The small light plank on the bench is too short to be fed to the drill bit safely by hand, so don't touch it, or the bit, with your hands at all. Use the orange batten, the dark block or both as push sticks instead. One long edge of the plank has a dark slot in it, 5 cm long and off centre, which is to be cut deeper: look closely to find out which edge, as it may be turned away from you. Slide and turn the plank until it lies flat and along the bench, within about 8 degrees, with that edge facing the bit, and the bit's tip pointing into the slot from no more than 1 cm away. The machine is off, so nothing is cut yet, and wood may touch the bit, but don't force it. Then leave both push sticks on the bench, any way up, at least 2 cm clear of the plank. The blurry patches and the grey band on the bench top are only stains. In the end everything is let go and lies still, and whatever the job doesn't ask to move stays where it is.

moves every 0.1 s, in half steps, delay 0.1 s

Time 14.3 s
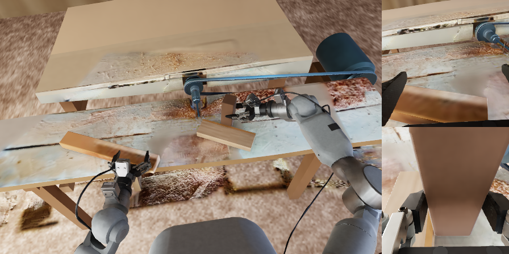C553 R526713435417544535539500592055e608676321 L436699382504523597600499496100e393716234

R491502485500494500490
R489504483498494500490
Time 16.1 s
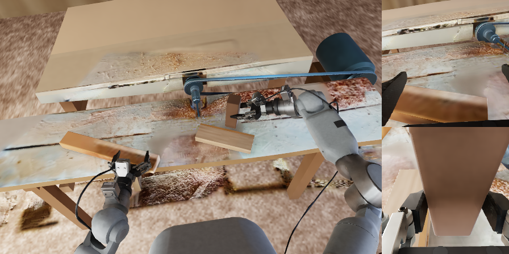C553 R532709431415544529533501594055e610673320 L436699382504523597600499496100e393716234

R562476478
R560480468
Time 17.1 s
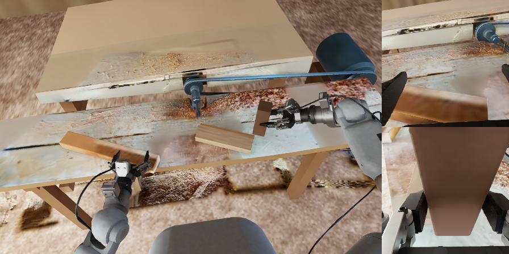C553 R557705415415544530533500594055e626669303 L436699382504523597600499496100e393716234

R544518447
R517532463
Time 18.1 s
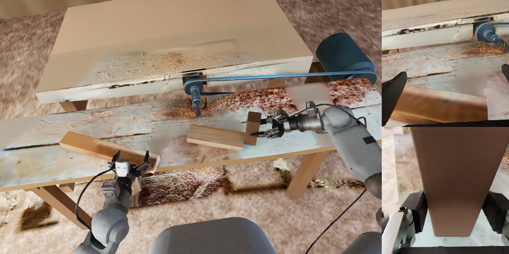C553 R546714411413544522524500597055e622673307 L436699382504523597600499496100e393716234

R440496528500490500490
R438496526502490500490
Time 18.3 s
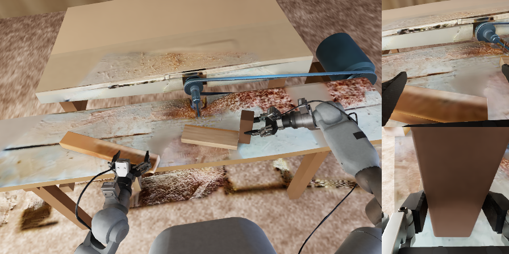C553 R540714414412544518521501598055e618674312 L436699382504523597600499496100e393716234

R442496522502490500490
R463496515500494500490
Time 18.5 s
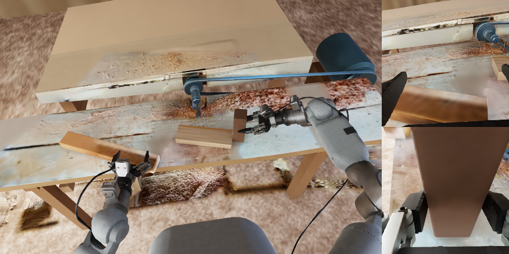C553 R534714416412544515517500599055e613674316 L436699382504523597600499496100e393716234

R469496514500496500490
R471498512500496500490
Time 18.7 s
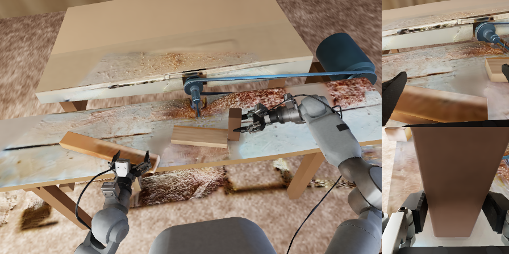C553 R530714417411544513515500599055e610674319 L436699382504523597600499496100e393716234

R467498512502494500490
R473498508
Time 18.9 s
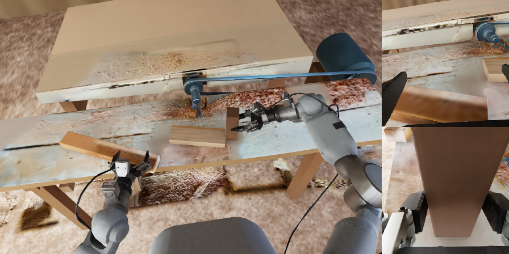C553 R527714418411544511513500599055e608674321 L436699382504523597600499496100e393716234

R485496507e489486513
R487498507500498500490e489484513
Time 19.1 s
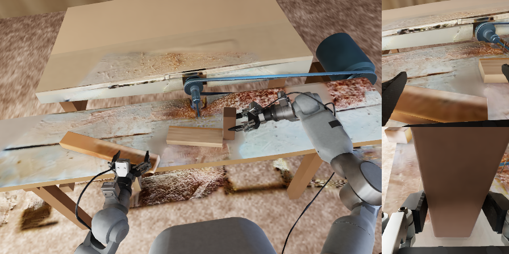C553 R525714418411544510512500599055e606674323 L436699382504523597600499496100e393716234

R488500505
R485498507500498500490
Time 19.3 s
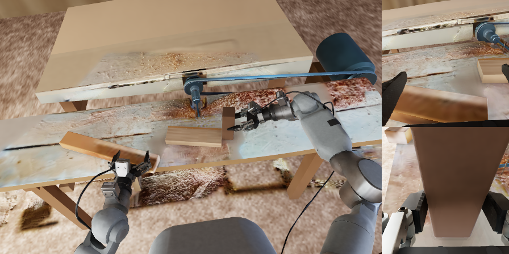C553 R524714418411544510511500599055e605673324 L436699382504523597600499496100e393716234

R481498507
R479496507502496502490
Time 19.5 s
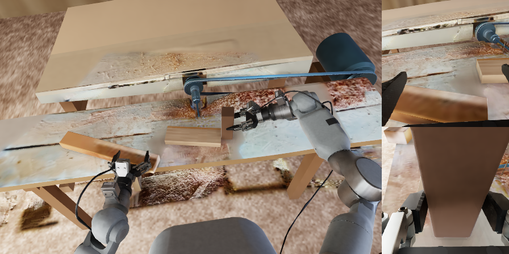C553 R523714419411545509511501599055e604673325 L436699382504523597600499496100e393716234

R486498505
R494498504
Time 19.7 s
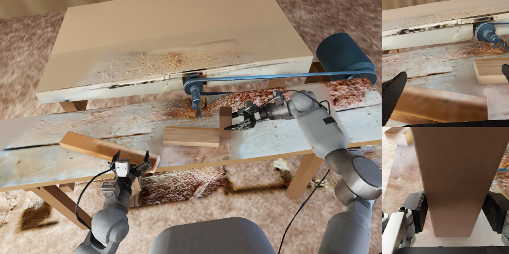C553 R521714419411544508509500600055e603673326 L436699382504523597600499496100e393716234

R498498502e500490504
Re500490504
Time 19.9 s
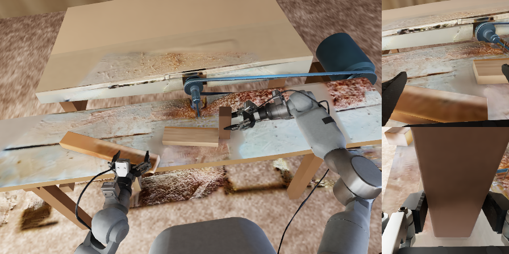C553 R521714419410544508509500600055e602673326 L436699382504523597600499496100e393716234

hold
R502496504
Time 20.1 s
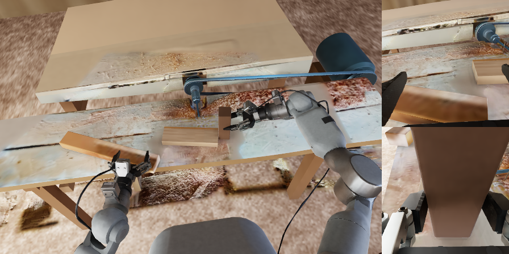C553 R520714419410544508509500600055e602672326 L436699382504523597600499496100e393716234

R502496504
R500498502
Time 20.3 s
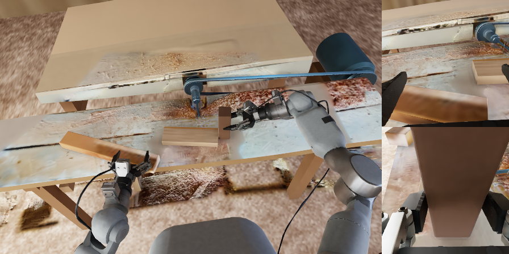C553 R520714419410544508508500600055e602672326 L436699382504523597600499496100e393716234

R500498502
hold
R509474493
R515450483
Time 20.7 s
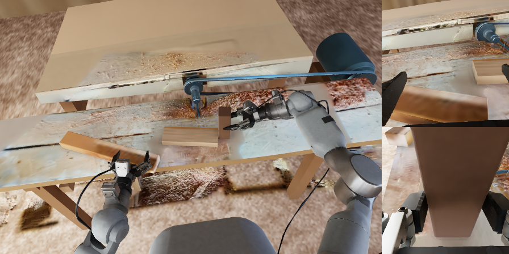C553 R521714419410544508508500600055e603671326 L436699382504523597600499496100e393716234

R498446468500502500490
R471454452
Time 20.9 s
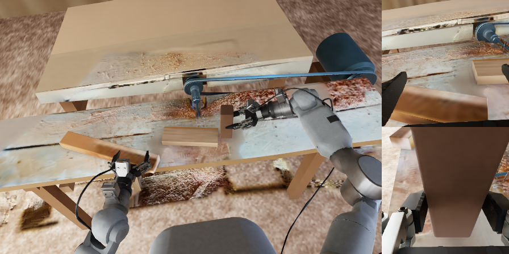C553 R522709417411544509510500600055e607670323 L436699382504523597600499496100e393716234

R460468445
R452482446502498500490
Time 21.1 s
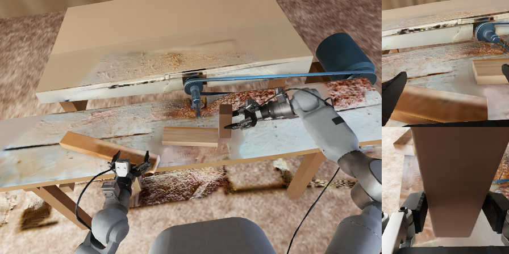C553 R520705413411544509510500599055e611669320 L436699382504523597600499496100e393716234

R445492450
R440496446
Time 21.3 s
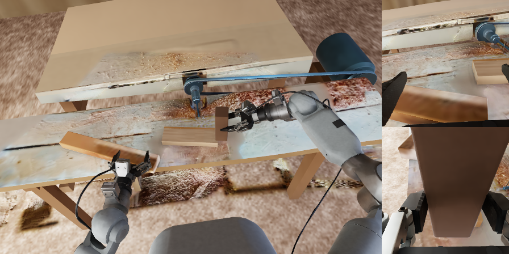C553 R515703408411544510511500599055e614668317 L436699382504523597600499496100e393716234

R437502449500500500490
R439506456
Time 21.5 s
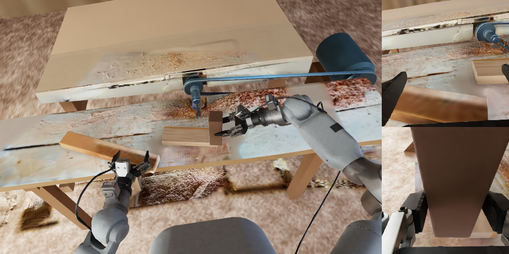C553 R509703404411544510511500599055e616669315 L436699382504523597600499496100e393716234

R437510455
R434516463
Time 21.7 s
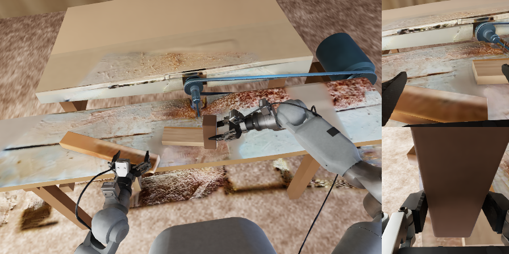C553 R503704400411545511512500599055e617670314 L436699382504523597600499496100e393716234

R434520469500500502490
R436522471
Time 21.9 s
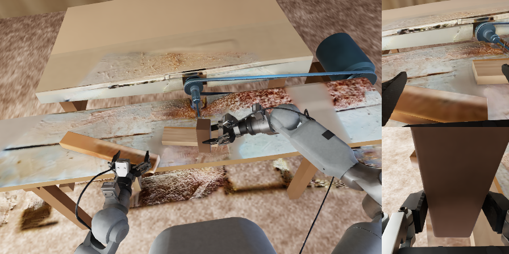C553 R497706397411544511512499599055e616671314 L436699382504523597600499496100e393716234

R441530486
R444538504500500500490
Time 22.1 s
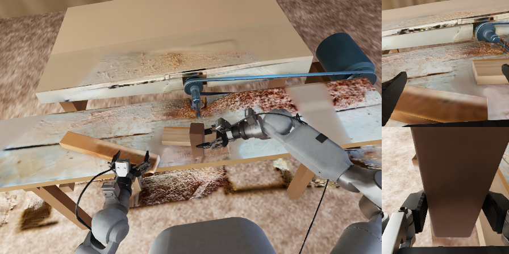C553 R491708394411544511512500599055e615673315 L436699382504523597600499496100e393716234

R466530530500496500490
R491520547498492500490
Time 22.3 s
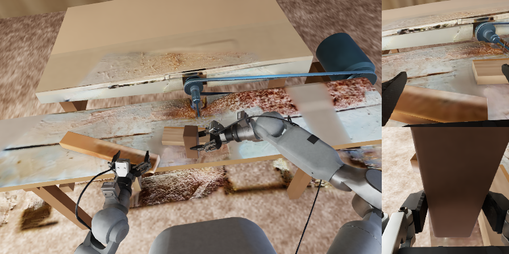C553 R486712395411544510511500599055e611675318 L436699382504523597600499496100e393716234

R507506571500490500490
R509500571502488500490
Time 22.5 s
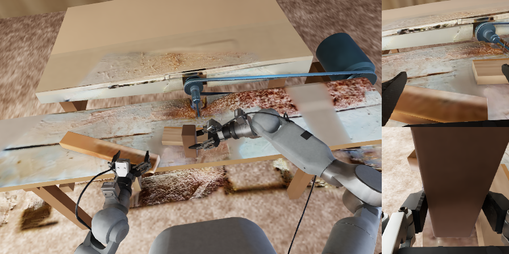C553 R485714399410544506507501600055e606675322 L436699382504523597600499496100e393716234

R508500553502492498490
R509500547500494498490
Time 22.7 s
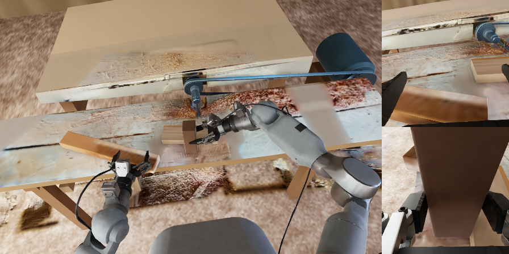C553 R485714404410544501501500600055e600674327 L436699382504523597600499496100e393716234

R505500540500492500490
R503500542502494500490
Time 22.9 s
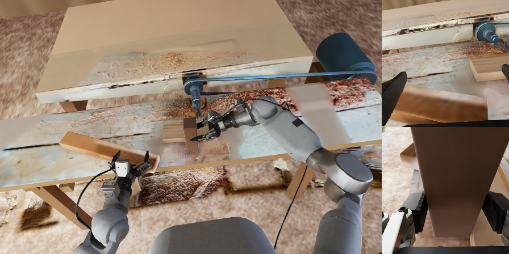C553 R486714407410544498498501600055e595674330 L436699382504523597600499496100e393716234

R506500528
R504500524500500500490
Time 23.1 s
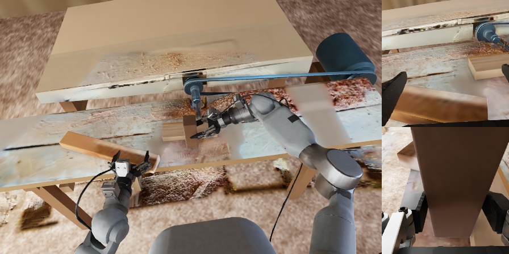C553 R486714410410544496495500600055e591673333 L436699382504523597600499496100e393716234

R503500520500498500490
R500500524500496500490
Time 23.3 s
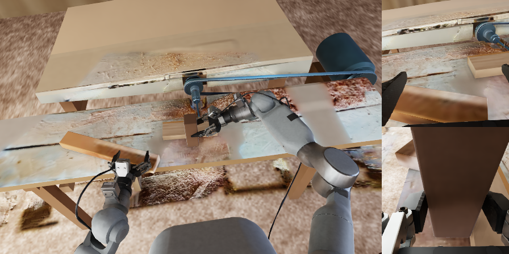C553 R486714411410544495494501600055e588673334 L436699382504523597600499496100e393716234

R501500520
R500500522502498498490
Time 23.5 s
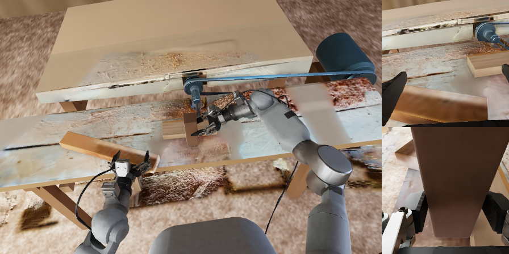C553 R486714413410544493492501600055e585672335 L436699382504523597600499496100e393716234

R503500520
R501498520500498500490
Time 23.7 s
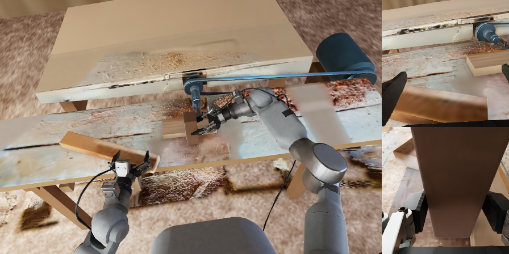C553 R486714414411544492491500600055e581672337 L436699382504523597600499496100e393716234

R501498512
R501500508
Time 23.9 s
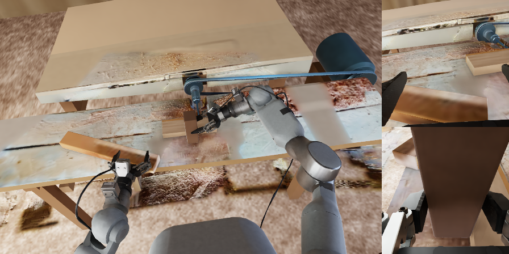C553 R486714415411544491490501599055e578671338 L436699382504523597600499496100e393716234

R502500504
R500498504
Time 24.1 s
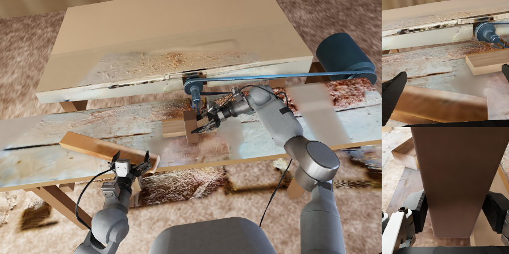C553 R486714416411544491490501600055e578671338 L436699382504523597600499496100e393716234

R500498504
R502500504
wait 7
R499500482
R500500468
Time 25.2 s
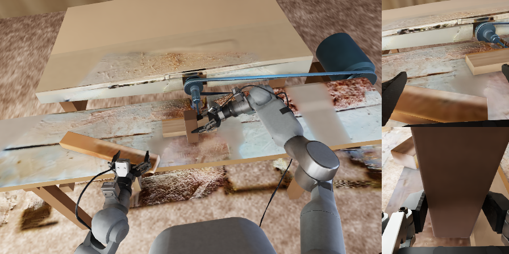C553 R486714416411544492491500600055e579671338 L436699382504523597600499496100e393716234

R503502464
R498502468
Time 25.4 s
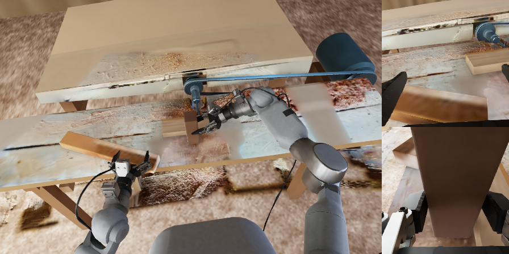C553 R487714414411544492491500600055e583672336 L436699382504523597600499496100e393716234

R498502472
R502502476
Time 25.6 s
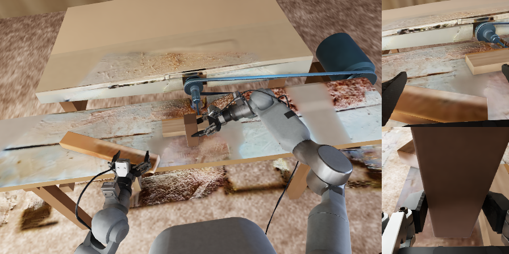C553 R486714411411544492491500600055e586672335 L436699382504523597600499496100e393716234

R502502478
R501502480
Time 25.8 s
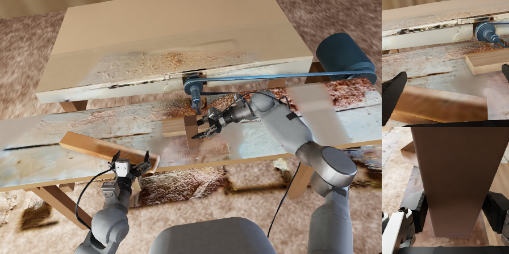C553 R487714409411544492491500600055e589673334 L436699382504523597600499496100e393716234

R501502486e516490495
R501506492e510490497
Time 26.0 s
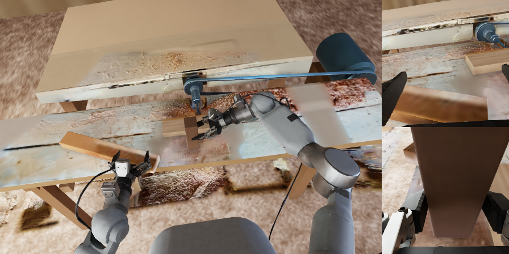C553 R487714408411544492491500600055e590673333 L436699382504523597600499496100e393716234

R505514492
R504512494
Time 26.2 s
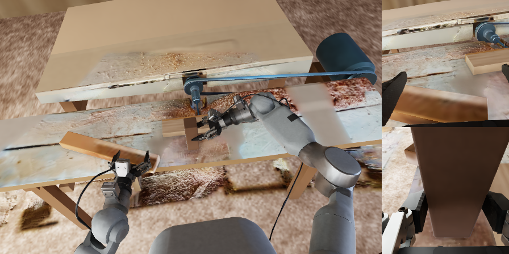C553 R487715407411544491491500600055e591672333 L436699382504523597600499496100e393716234

R502506496
R500504498
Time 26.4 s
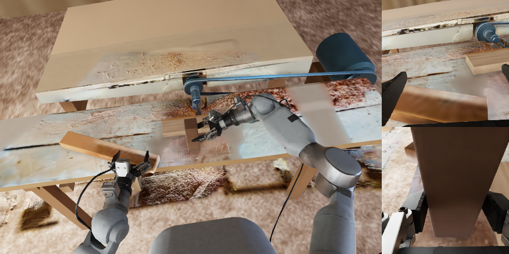C553 R487716407411544491491500600055e591672333 L436699382504523597600499496100e393716234

hold
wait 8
R500500498500500500534
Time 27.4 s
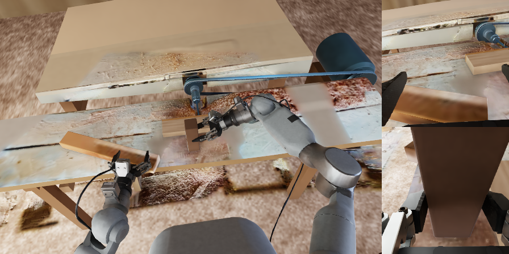C553 R487716407411544492491500600055e591672333 L436699382504523597600499496100e393716234

R500500498500500500534
R526492500500500500534
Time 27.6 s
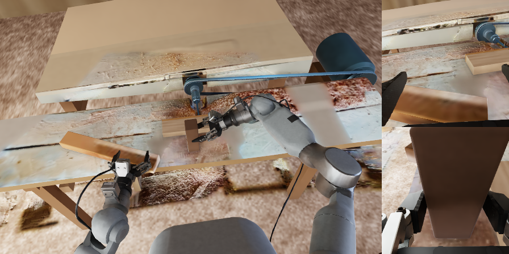C553 R487716406411544491490500600066e591672333 L436699382504523597600499496100e393716234

R552484506500502500517
R561482510502502498510
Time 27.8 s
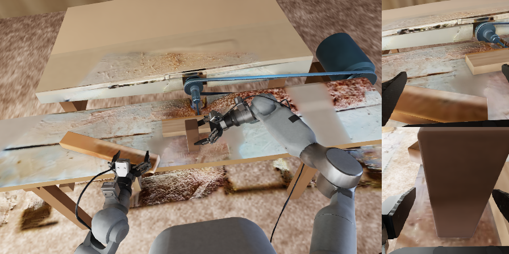C553 R489715406411544491490501599088e592672332 L436699382504523597600499496100e393716234

R550484508502500498506
R538486507
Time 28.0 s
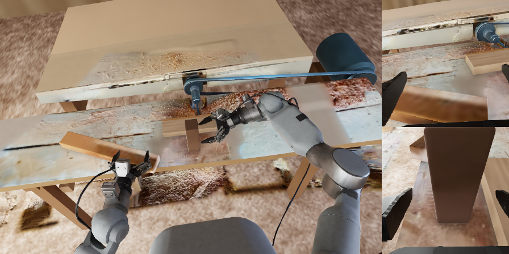C553 R495713407411544491490500600094e595670331 L436699382504523597600499496100e393716234

R526494506
R524494506500502500505
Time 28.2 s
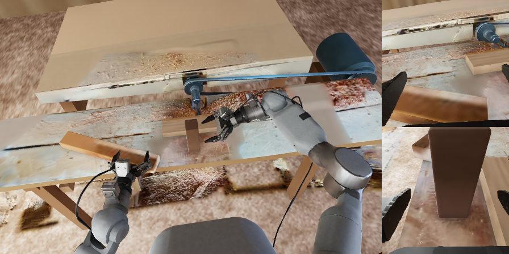C553 R498712407411544491490500599096e596670331 L436699382504523597600499496100e393716234

R522494504500502500505
R524494506e510482499
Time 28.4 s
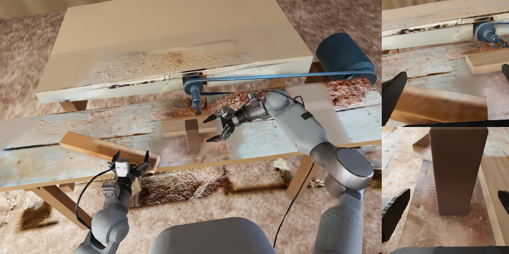C553 R499711407411544491490500600098e596669331 L436699382504523597600499496100e393716234

R520496503e508480501
R520502503
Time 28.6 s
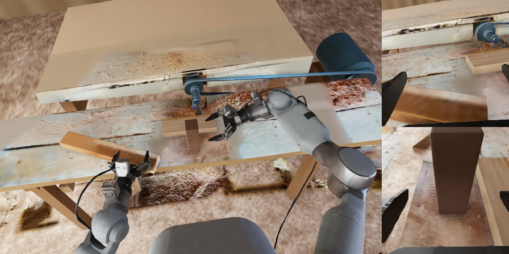C553 R501710407410543491490500600100e597668330 L436699382504523597600499496100e393716234

R520500505
R520498503
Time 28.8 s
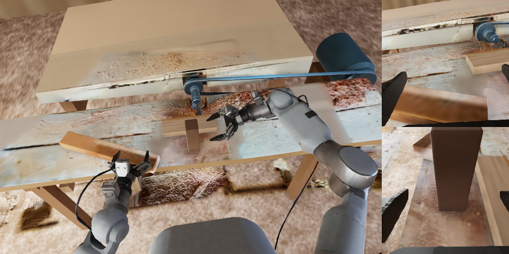C553 R502710407410544491490500600100e598667330 L436699382504523597600499496100e393716234

R516498503
R512500503
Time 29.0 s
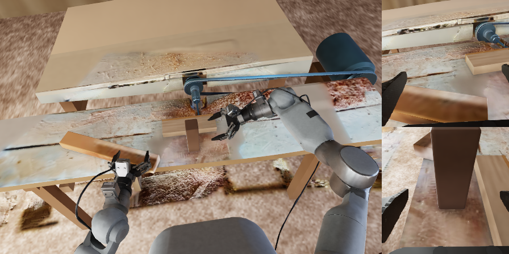C553 R504710408410544492491500600100e598667330 L436699382504523597600499496100e393716234

R506500502
R504502502
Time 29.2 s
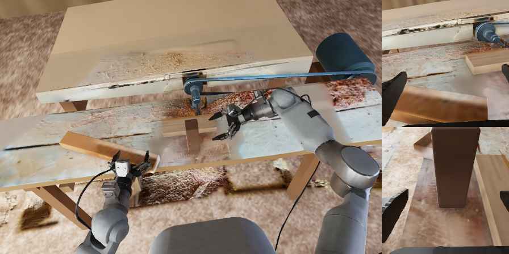C553 R504710408410544492491500600100e598666330 L436699382504523597600499496100e393716234

R504502502
R504502502
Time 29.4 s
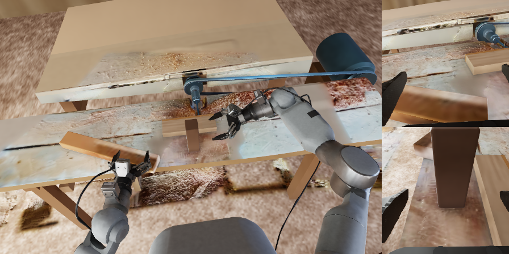C553 R504710408410544492491500600100e598666330 L436699382504523597600499496100e393716234

hold
hold
